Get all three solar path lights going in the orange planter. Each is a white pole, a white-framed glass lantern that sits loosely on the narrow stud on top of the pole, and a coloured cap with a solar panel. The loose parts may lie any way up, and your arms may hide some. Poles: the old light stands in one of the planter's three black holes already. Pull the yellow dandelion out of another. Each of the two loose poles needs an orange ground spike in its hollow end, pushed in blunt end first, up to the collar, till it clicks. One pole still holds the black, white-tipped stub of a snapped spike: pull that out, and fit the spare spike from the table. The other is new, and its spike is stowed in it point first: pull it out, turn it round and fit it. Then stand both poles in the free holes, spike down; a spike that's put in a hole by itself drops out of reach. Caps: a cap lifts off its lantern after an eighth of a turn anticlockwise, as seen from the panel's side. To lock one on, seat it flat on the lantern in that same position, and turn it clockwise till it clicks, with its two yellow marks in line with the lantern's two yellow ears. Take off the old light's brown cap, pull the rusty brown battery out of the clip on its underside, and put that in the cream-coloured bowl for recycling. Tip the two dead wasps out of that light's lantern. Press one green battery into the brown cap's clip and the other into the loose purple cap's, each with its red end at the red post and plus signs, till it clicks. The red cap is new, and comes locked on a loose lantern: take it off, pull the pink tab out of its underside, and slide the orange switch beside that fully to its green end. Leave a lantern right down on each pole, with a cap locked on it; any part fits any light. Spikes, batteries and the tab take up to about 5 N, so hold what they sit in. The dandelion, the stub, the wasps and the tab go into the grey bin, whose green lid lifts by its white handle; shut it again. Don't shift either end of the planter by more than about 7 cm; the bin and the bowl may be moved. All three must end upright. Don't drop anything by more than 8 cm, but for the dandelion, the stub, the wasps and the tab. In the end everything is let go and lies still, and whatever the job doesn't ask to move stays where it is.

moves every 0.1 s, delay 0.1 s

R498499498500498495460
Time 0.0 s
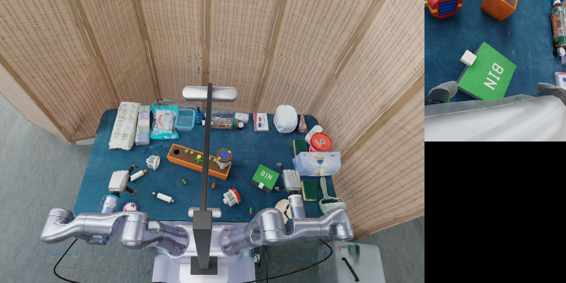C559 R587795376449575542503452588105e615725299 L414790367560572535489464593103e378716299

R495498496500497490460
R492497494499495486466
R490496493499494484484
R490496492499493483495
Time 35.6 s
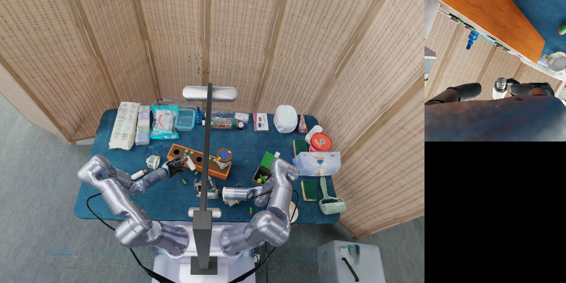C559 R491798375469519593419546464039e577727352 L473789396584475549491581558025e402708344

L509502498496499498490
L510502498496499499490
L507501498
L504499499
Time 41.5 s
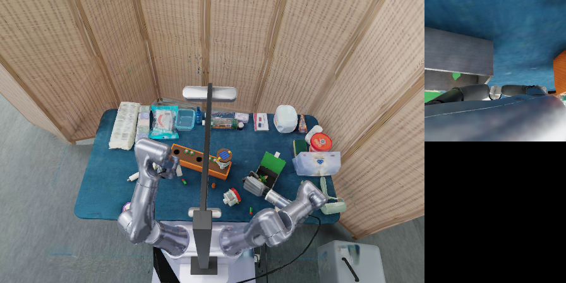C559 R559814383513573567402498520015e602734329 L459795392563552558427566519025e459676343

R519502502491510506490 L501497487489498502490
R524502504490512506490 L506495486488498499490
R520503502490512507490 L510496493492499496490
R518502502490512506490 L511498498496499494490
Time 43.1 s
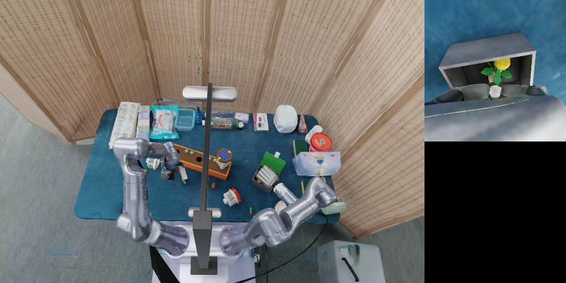C559 R576816385512595528422491562015e606723328 L466794387569556546435576505025e442676346

hold
hold
hold
R500500499500500500524
R500500499500500500524
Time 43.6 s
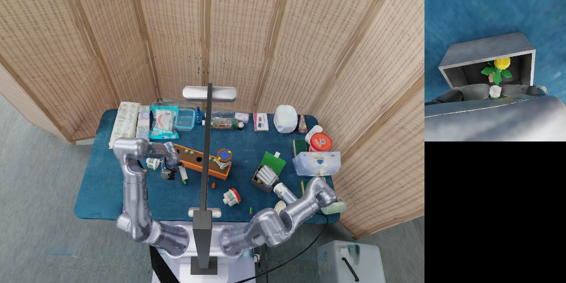C559 R576816385512595528422491563015e606723328 L466794387569556546435576505025e442676346

R500500500500500500515
R500500500500500500505
hold
hold
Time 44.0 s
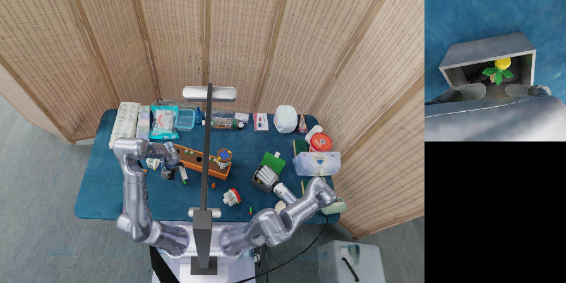C559 R576816385512595528423491563027e606723328 L466794387569556546435576505025e442676346

hold
hold
hold
R489497498502497499500 L507500500
R478493496504495498500 L514500500
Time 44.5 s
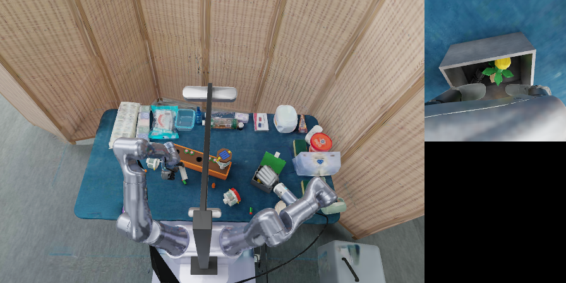C559 R576816385513595528422492562027e606723328 L466794387569556546435576505025e442676346

R467490494505493498500 L515499500
R464489494506492498500 L511499500
R463489493506492498500 L508500500
R463490493506492498500 L508500500
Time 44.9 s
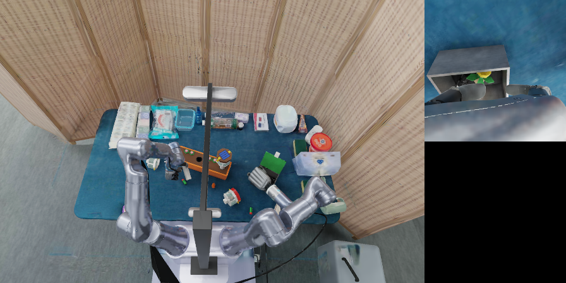C559 R564812383514592537416492553027e605724329 L471794387569556546435576505025e445677346

R463491494505492498500 L507500501
R465492494505492498500 L506500501
R465495493505492497500 L506500500
R463499492506492497500 L506499500
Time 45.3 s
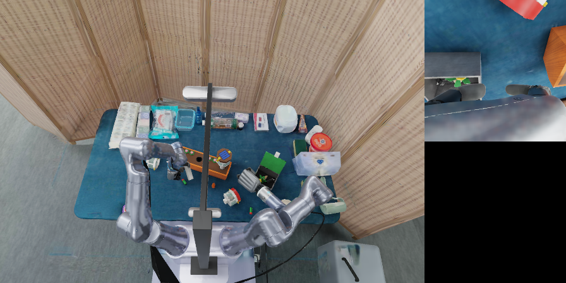C559 R552809381514588546411491544027e604725331 L473794387569556546435576505025e446677347

R469500494504493498500 L505499500
R470503494504493498500 L505500500
R466505494506493497500 L505500500
R474506494504495498500 L505500500
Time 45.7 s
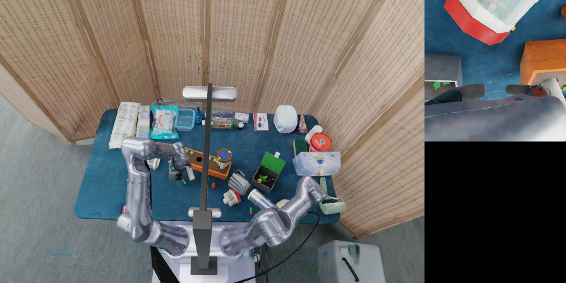C559 R537809378513582555405493532027e600732333 L475794387569556546435576505025e447677347

R477507495503495498500 L505500500
R473510496505493497500 L506500500
R468512494505492498500 L504499500
R471512495505494497500 L502499500
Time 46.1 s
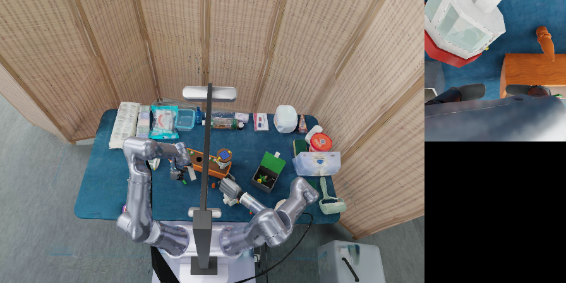C559 R527812376511578562403495523027e595739335 L477794387569556546435576505025e448678347

R475510495504495497500
R477510495503495498500
R481508497503495498500
R483507497503496499500
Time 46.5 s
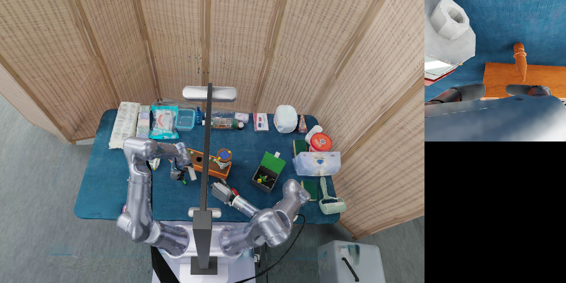C559 R517816374509574567401498516027e590745335 L477794387569556546435576505025e448678347

R490504499502498499500
R492503499501498499500
R492503499501498499500
R494503499
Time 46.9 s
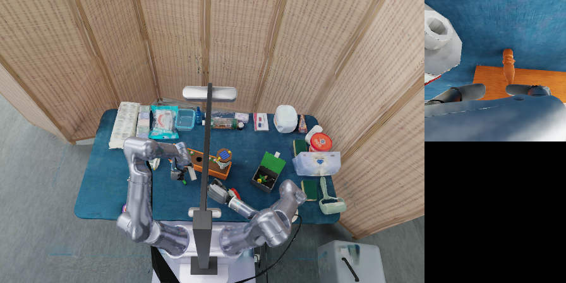C559 R513818373508572569401499513027e588748336 L477794387569556546435576505025e449678347

R495503499501499500500
R494503499502498499500
R495502499
R495502499
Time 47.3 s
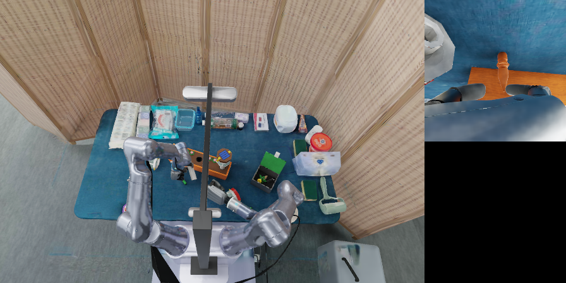C559 R510819373507571570401500510027e586749336 L477794387569556546435576505025e449678347

R494502499501499500500
R493503499501498500500
R494503499501498499500
R496502499
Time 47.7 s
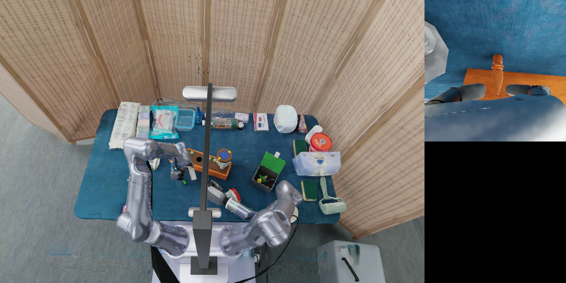C559 R509819373506570571400500509027e585750336 L477794387569556546435576505025e449678347

R498501500
hold
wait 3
R501504503
R503508506500500501500
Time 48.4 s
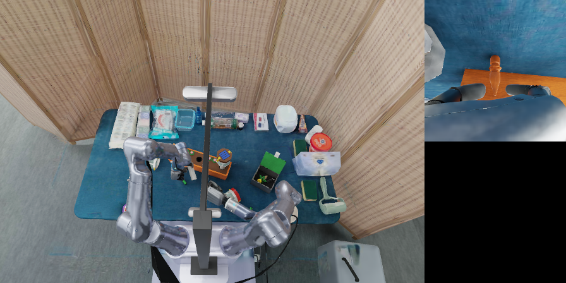C559 R508820373506570571400500508027e584751336 L477794387569556546435576505025e449678347

R503508506
R502506505
R500505503
R500505503
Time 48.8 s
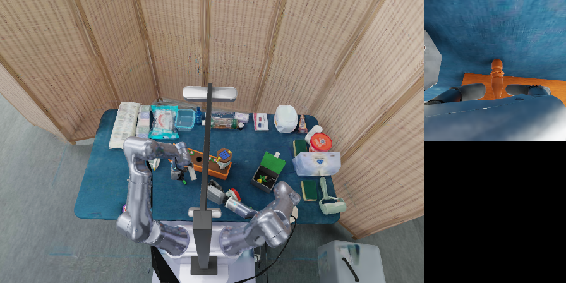C559 R509823375506570571400500508027e583752336 L477794387569556546435576505025e449678347

R500505503
R500504503
R500504502
R499504502
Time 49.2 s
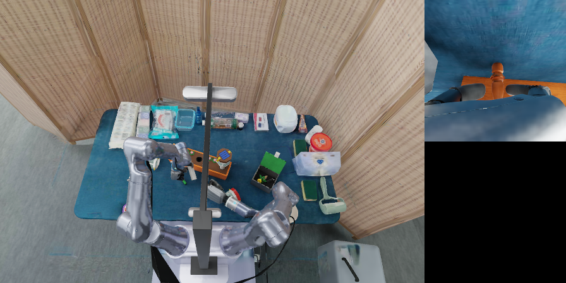C559 R509825377506570571400500508027e582753336 L477794387569556546435576505025e449678347

R500503502
hold
hold
hold
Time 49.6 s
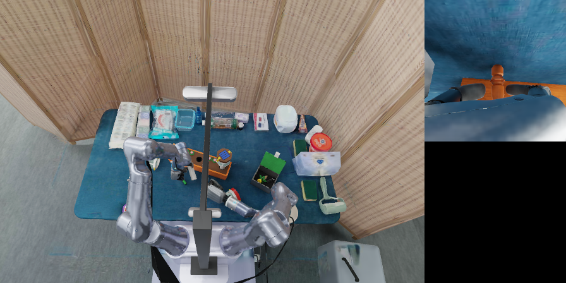C559 R509827377506570571400500508027e581754335 L477794387569556546435576505025e449678347

hold
R499499499500500501470
R500499499500500501469
R500500500500500500490
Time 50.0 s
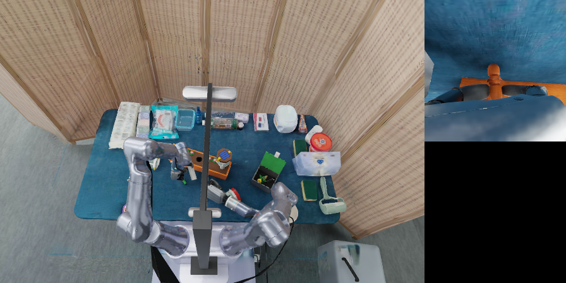C559 R508826377505570572400499508014e581754335 L477794387569556546435576505025e449678347

R501501500500500500490
R501500500500500500490
hold
hold
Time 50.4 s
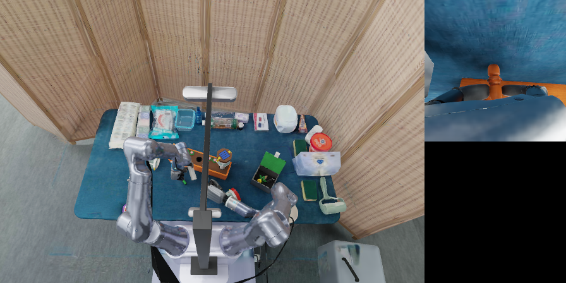C559 R509826377505570572400499508014e581753336 L477794387569556546435576505025e449678347

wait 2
R500488500
R500476500
R497470499506497497490
R496470498511494494490
R494474495513492493490
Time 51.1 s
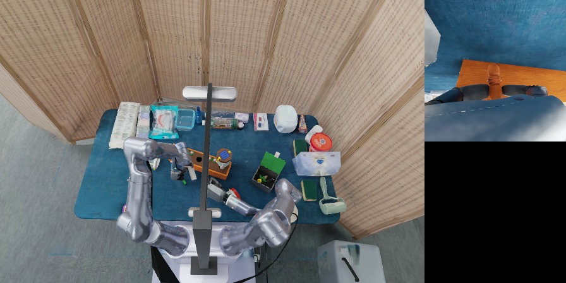C559 R508817377505564576400502505014e584748338 L477794387569556546435576505025e449678347

R493477495514491493490
R493480494514491493490
R493481495515491492490
R493486494515491492490
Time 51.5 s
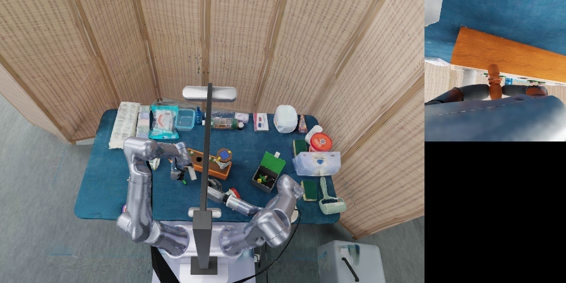C559 R506807375501546589401514494014e585744340 L477794387569556546435576505025e449678347

R493490494514491492490
R493495495514491492490
R494498496515491492490
R494501495516491492490
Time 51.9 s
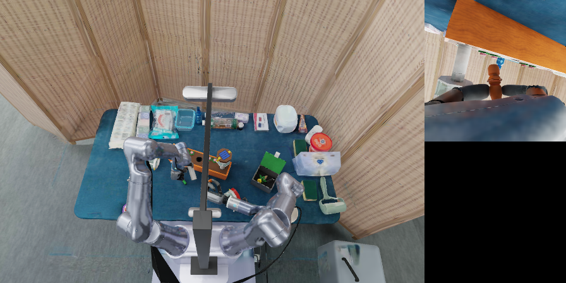C559 R503802373493525596405527486014e584742342 L477794387569556546435576505025e449678347

R493501494515491492490
R493502495515491492490
R493502495515491492490
R493502495515491491490
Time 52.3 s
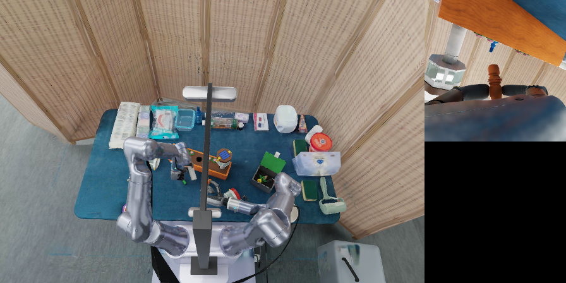C559 R500802371483504598411541482014e583743343 L477794387569556546435576505025e449678347

R493501495515490491490
R494502496515491492490
R494502496515491492490
R493502495515491491490
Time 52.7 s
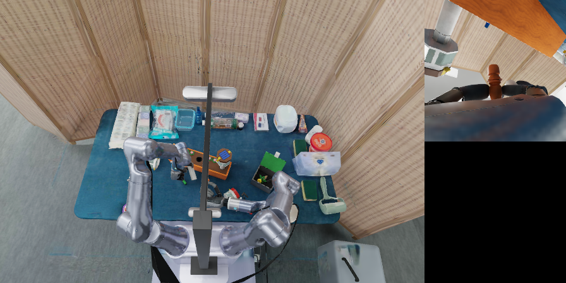C559 R497802369469485594419556482014e581742345 L477794387569556546435576505025e449678347

R493501495515491491490
R494502496515491492490
R494502497515491492490
R494502497516491491490
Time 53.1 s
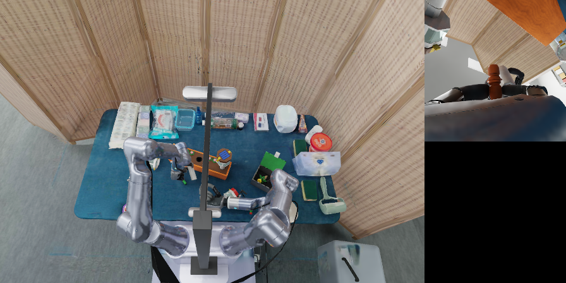C559 R494802367455470584428568486014e579740346 L477794387569556546435576505025e449678347

R494501496516491491490
R494501497515492492490
R493501496514492492490
R493501496514491492490
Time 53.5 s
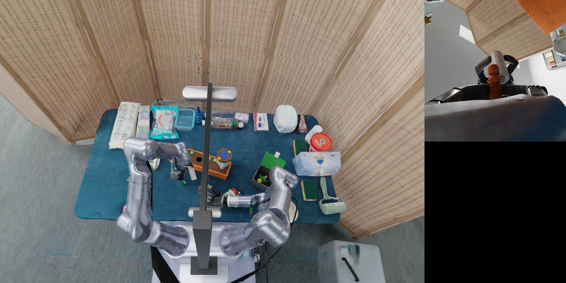C559 R492803365440458568439579495014e578737349 L477794387569556546435576505025e449678347

R494502497515491492490
R494502497514492493490
R494502497512493493490
R494502498512493493490
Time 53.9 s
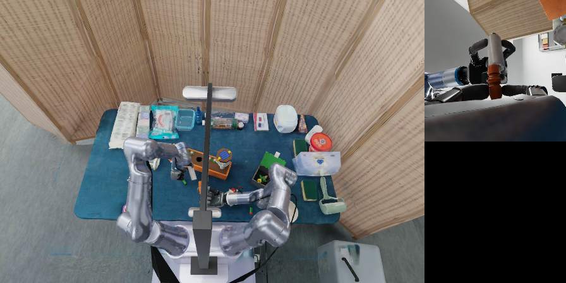C559 R490803363428453550448585505014e576734350 L477794387569556546435576505025e449678347

R495502498512493494490
R495502498511494494490
R495502498510495495490
R497501500505498497490
